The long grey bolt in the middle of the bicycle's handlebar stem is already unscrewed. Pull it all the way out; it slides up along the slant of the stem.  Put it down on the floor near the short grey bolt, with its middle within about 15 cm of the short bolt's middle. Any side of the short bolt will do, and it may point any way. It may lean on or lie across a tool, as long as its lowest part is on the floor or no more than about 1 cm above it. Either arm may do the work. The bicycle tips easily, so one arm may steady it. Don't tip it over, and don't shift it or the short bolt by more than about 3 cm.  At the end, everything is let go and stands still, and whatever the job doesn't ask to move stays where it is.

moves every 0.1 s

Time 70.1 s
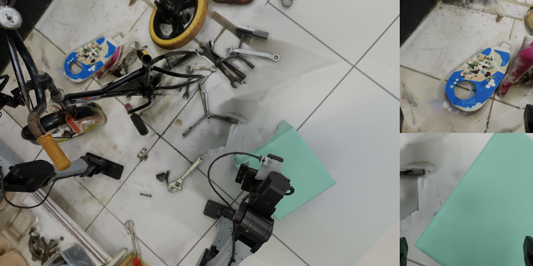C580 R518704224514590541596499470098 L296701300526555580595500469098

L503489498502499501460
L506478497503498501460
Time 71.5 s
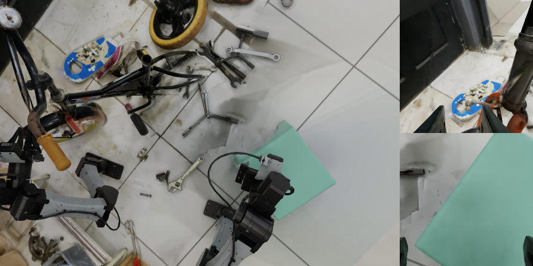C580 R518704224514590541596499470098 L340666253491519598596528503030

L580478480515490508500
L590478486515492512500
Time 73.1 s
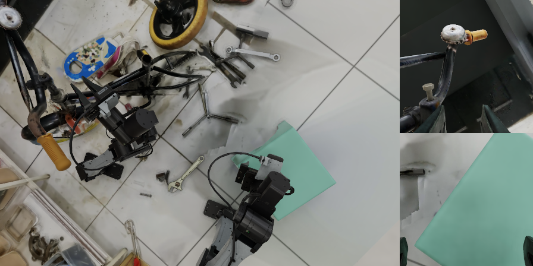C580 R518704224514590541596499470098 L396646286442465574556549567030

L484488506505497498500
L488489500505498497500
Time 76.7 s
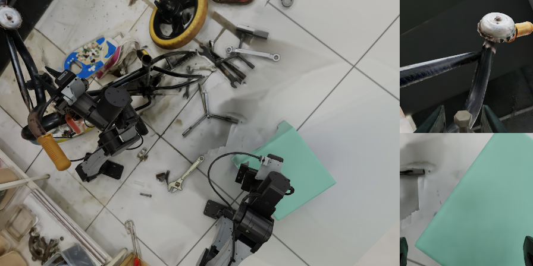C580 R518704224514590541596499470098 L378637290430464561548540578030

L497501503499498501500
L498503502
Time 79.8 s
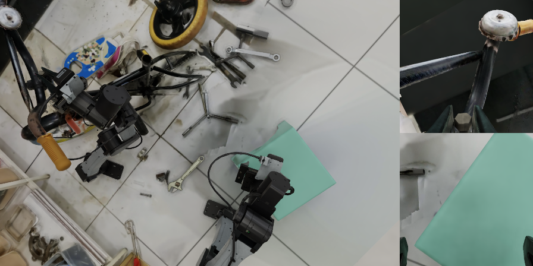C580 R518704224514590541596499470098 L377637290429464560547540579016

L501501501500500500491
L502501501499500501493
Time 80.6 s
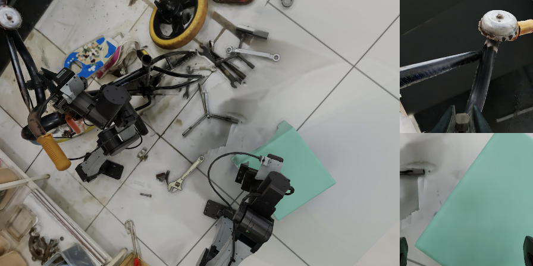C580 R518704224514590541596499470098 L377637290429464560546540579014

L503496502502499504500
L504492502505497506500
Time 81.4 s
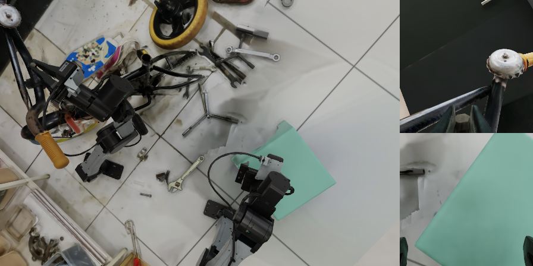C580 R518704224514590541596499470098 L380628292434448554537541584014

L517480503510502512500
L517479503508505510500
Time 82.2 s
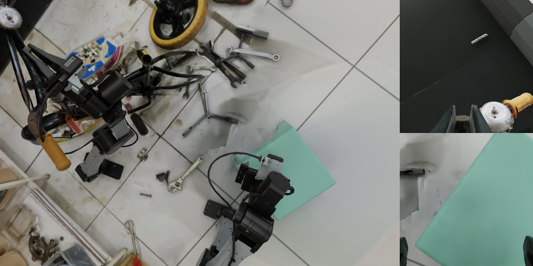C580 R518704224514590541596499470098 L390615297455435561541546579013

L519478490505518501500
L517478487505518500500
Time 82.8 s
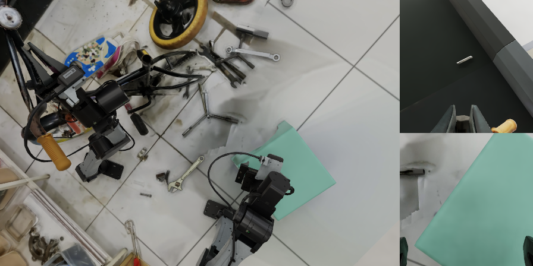C580 R518704224514590541596499470098 L396607294470433568555546570013

L506492493501508498500
L509498498500506499500
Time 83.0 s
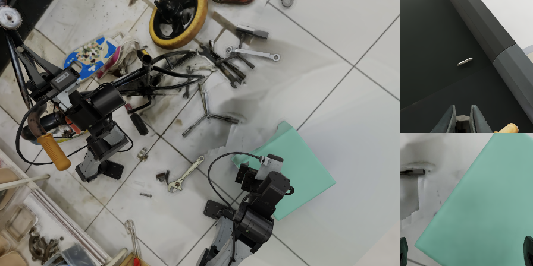C580 R518704224514590541596499470098 L396605293471433568557545569013

L511501500500505500500
L509501499500504500500
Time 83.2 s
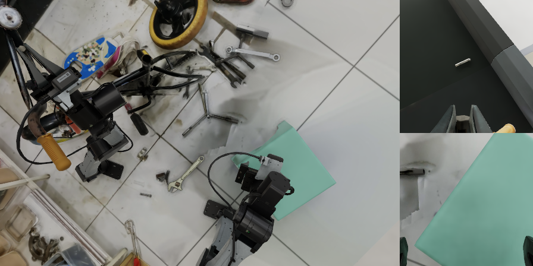C580 R518704224514590541596499470098 L396605293471433568558545568013

L507501498500503500500
L507501498
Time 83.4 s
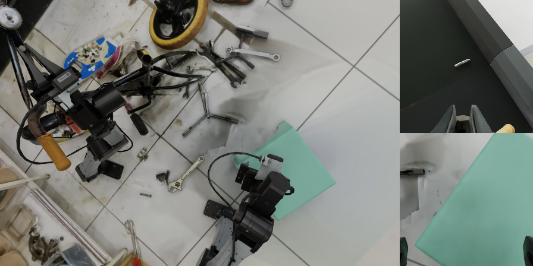C580 R518704224514590541596499470098 L396605293472433568558545568013

L507501498
L507501498
L507501498
L507501498
L507501498
L507501498
L507501498
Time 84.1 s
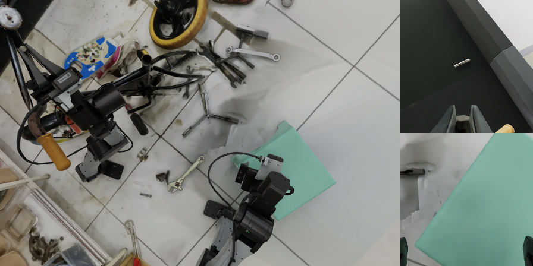C580 R518704224514590541596499470098 L397605293472433568558545568013

L505501499
L504501500
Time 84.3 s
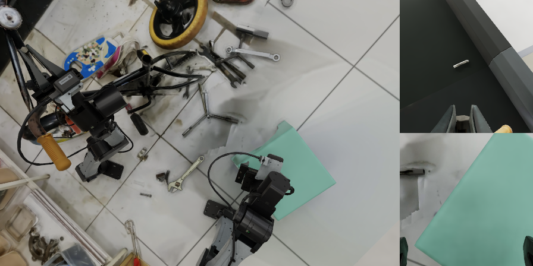C580 R518704224514590541596499470098 L398605292473433569559545567013

L502500500
L502501500
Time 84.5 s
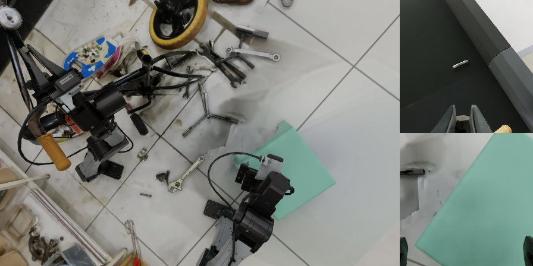C580 R518704224514590541596499470098 L398605293473433569559545567013

hold
hold
hold
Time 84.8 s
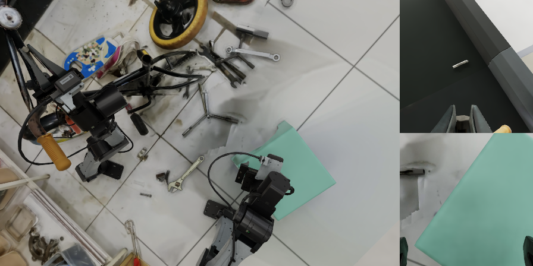C580 R518704224514590541596499470098 L398605293473433569559545567013

L508504499499501500490
L515507499498502501490
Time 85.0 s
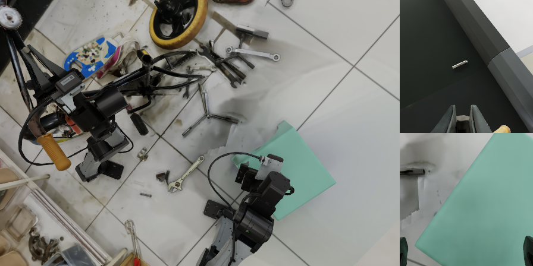C580 R518704224514590541596499470098 L399605292474433569560545566013

L528516497496503502490
L537524495493503503490
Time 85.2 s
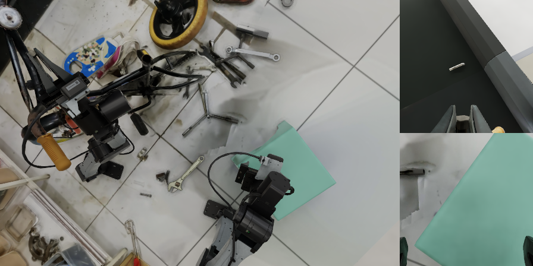C580 R518704224514590541596499470098 L402606290476433570562545564013

L550539488489503503490
L563554486485502505490
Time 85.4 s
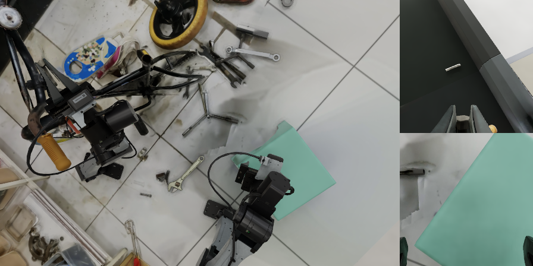C580 R518704224514590541596499470098 L405607286477434571565544562013

L566566478481502506490
L559569471479502506490
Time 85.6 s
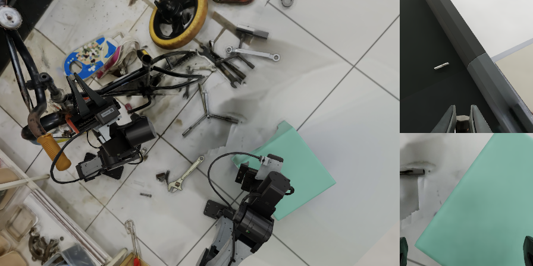C580 R518704224514590541596499470098 L419617279482440578568549554013

L541565459477503504490
L526560451477504503490
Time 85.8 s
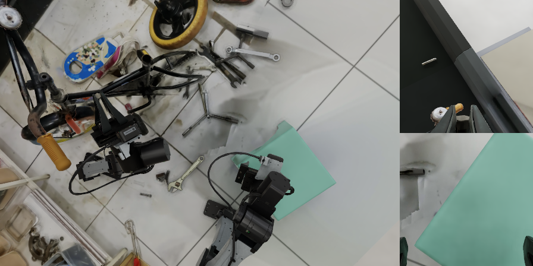C580 R518704224514590541596499470098 L425625269485447584572552546013

L509553444477507503490
L501550442476509505490
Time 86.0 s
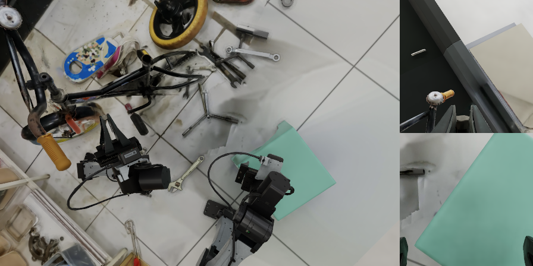C580 R518704224514590541596499470098 L425631258489456589577552536013

L489544442477513506490
L483538442478516509490
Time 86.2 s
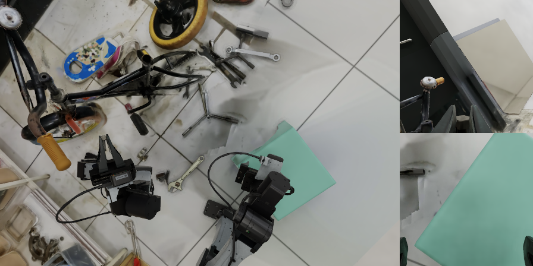C580 R518704224514590541596499470098 L420635246496466594583552522013

L470531447481520509490
L464523451484523512490
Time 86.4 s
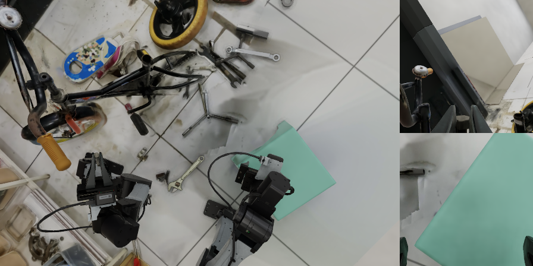C580 R518704224514590541596499470098 L413638236508475597586551506013

L452515461486526510490
L447508469488527511490
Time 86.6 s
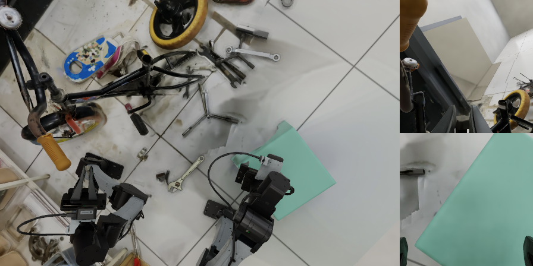C580 R518704224514590541596499470098 L406641228524483596586549487013

L435499488489529509490
L426493504491529509490
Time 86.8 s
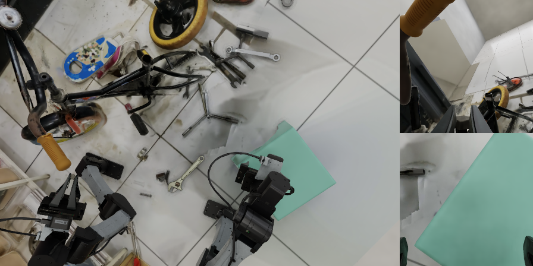C580 R518704224514590541596499470098 L394640225541490591583546468013

L434499521491529509490
L446505529493528511490
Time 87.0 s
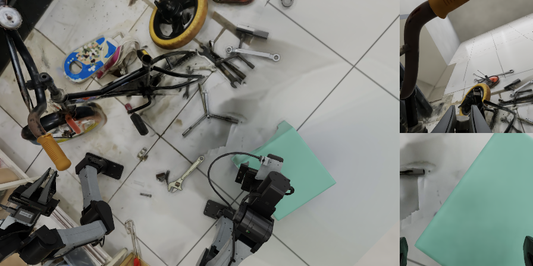C580 R518704224514590541596499470098 L381640229557498582576539448013

L467515534495527514490
L482522534494526515490
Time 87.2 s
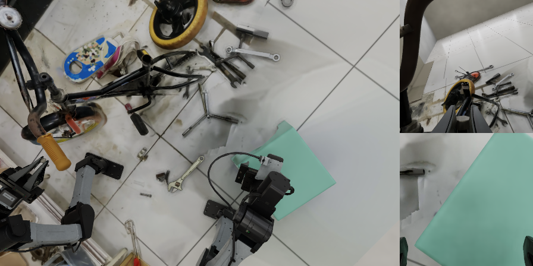C580 R518704224514590541596499470098 L374644236569508572567531432013

L500529529495526517490
L515528521501529519490
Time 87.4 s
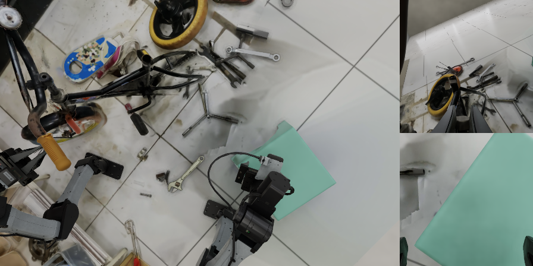C580 R518704224514590541596499470098 L375648242582517555547533418013

L527541507493521516490
L528547504489516515490
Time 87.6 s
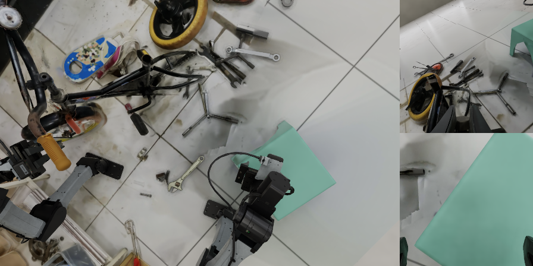C580 R518704224514590541596499470098 L379653243586524544536532412013

L535551496488516516490
L538551489488514516490
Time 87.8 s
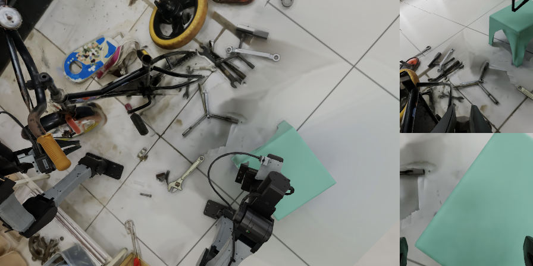C580 R518704224514590541596499470098 L388665242589539526517525405013

L538552477489512515490
L535552471489509514490
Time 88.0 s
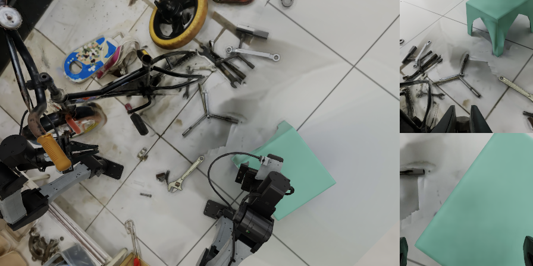C580 R518704224514590541596499470098 L396675238586549513503520402013

L531552464489506514490
L528549460490505512490
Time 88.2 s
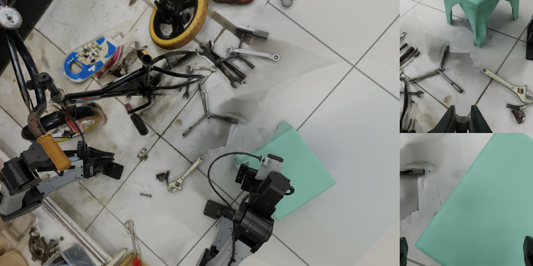C580 R518704224514590541596499470098 L403685230582557503494514401013

L525548457491502511490
L523548456491501511490
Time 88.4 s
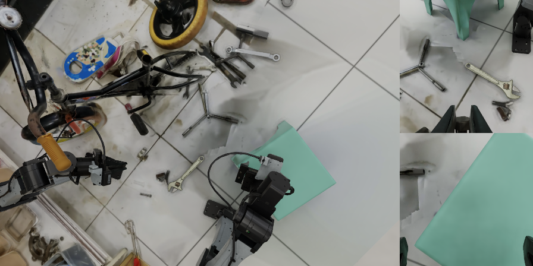C580 R518704224514590541596499470098 L408694222577563495487509401013

L521547454491499511490
L520546453492498510490
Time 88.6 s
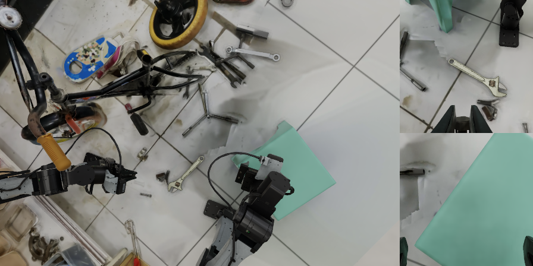C580 R518704224514590541596499470098 L413704213572569490483504402013

L519546451493496510490
L518545451494495510490
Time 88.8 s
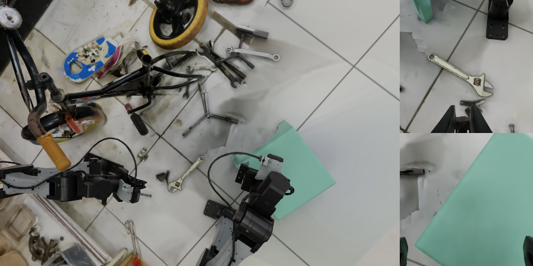C580 R518704224514590541596499470098 L417713203566574487480500402013

L517542450495494508490
L517542450496493508490
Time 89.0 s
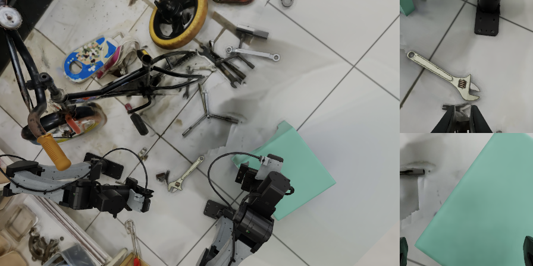C580 R518704224514590541596499470098 L420719195562577486480498402013

L515544450497491507490
L514545451498490506490
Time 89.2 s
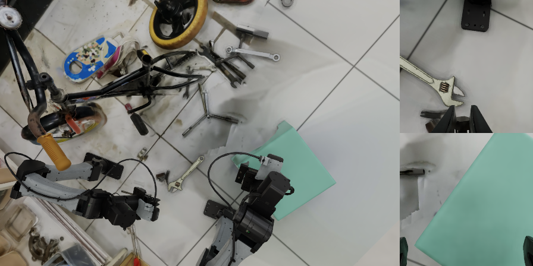C580 R518704224514590541596499470098 L424731183557581486482497402013

L512549454499489506490
L511552457500488506490
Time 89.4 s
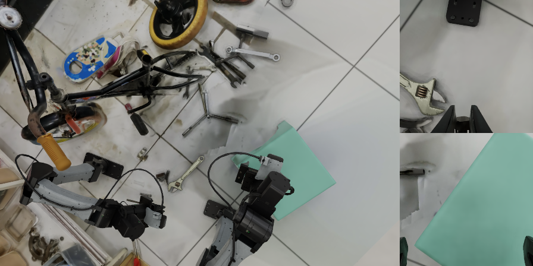C580 R518704224514590541596499470098 L426740174554583489485497401013

L507552467501487505490
L505551475502487503490
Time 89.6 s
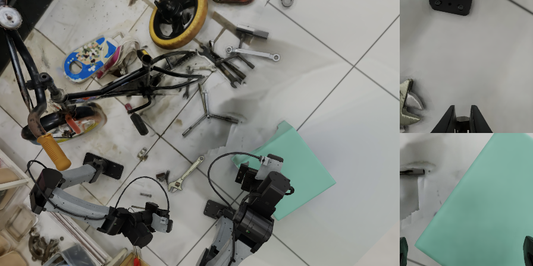C580 R518704224514590541596499470098 L427751167551586494490499401013

L503544487502487502490
L502541494502488502490
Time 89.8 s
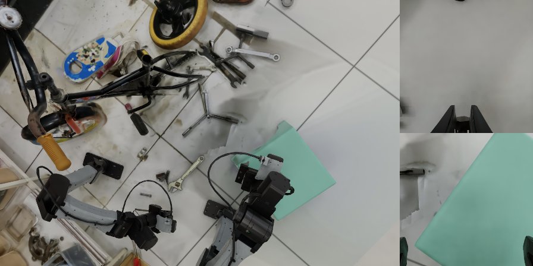C580 R518704224514590541596499470098 L428758164550587497494500400013

L501533500501491500490
L501527501499494499490
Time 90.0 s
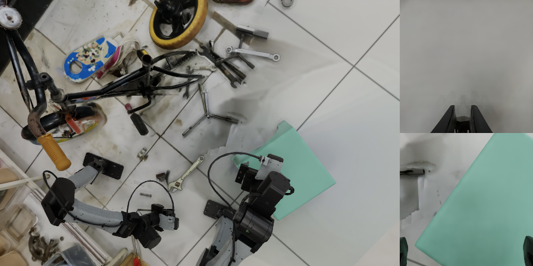C580 R518704224514590541596499470098 L428767164549587502500502400013

L500519502499497499490
L500515501
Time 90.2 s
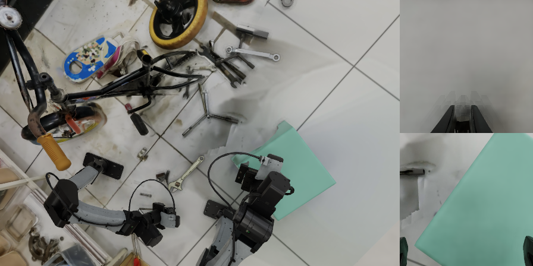C580 R518704224514590541596499470098 L428771165549587503501502400013

L500509500
L500506500
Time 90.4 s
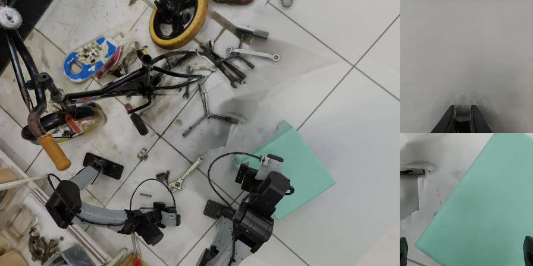C580 R518704224514590541596499470098 L428773165548587503502502400013

hold
hold
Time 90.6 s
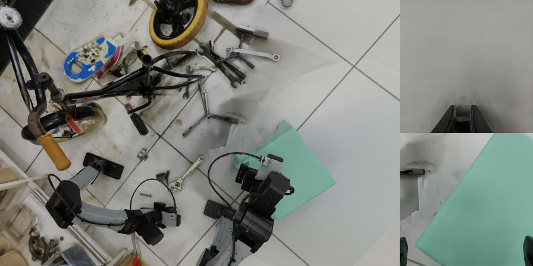C580 R518704224514590541596499470098 L428773165550587503502502400013

hold
hold
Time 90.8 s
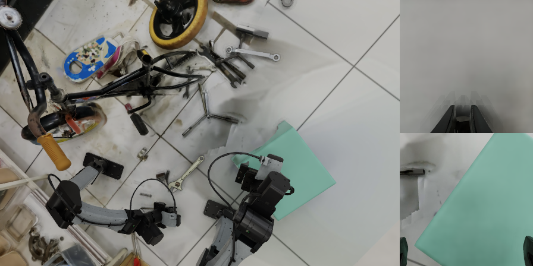C580 R518704224514590541596499470098 L428773165550587503502502400013

L498500500
L498500500
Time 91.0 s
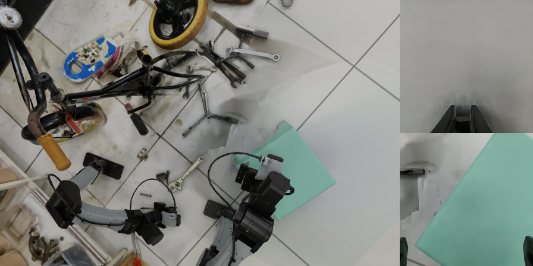C580 R518704224514590541596499470098 L428773164550587503502502400013

L498500500
L498500500
L498500500
L498500500
L498500500
L498500500
hold
L498500500
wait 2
L499500500499500500517
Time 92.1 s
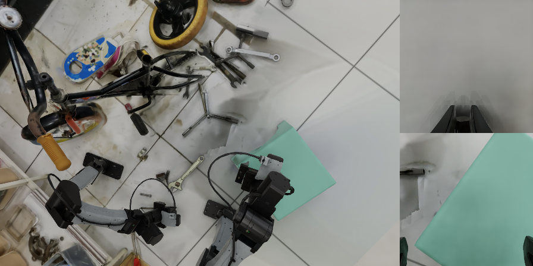C580 R518704224514590541596499470098 L428773165550587503502502400015

L499500500500500500517
L500500500500500500513
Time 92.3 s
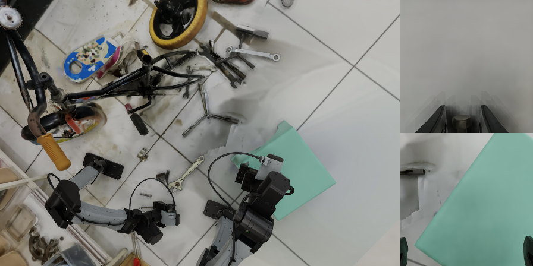C580 R518704224514590541596499470098 L428773165550587503502502400028

L501500498
L501499498
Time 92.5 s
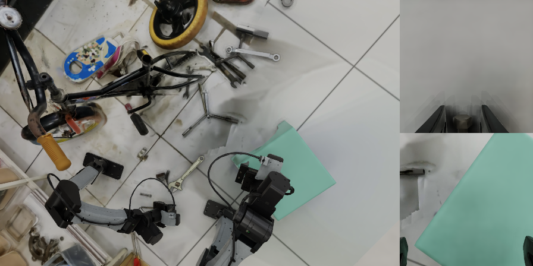C580 R518704224514590541596499470098 L428773165550587503503502400029

L501500498
L502492498
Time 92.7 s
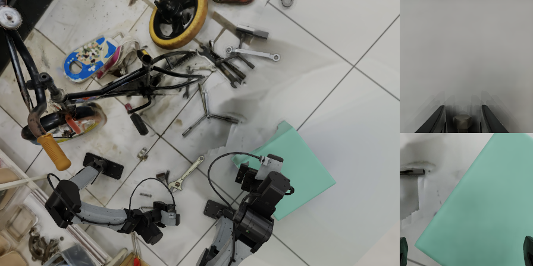C580 R518704224514590541596499470098 L428773165550587503503502400029

L501485498
L503467497
